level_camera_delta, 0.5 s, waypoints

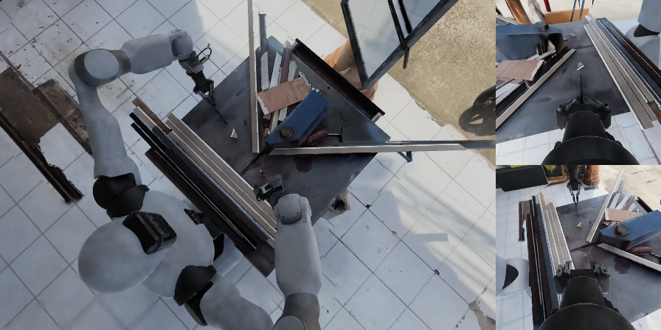R 59 1074 151, -22 88 42, 89 1 46, 59. L -149 1189 507, 34 81 -48, -82 0 -58, 9. Camera 1219, 0 98 20, 100 0 0

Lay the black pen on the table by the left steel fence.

R500500500500500500501 L497507507500500500491
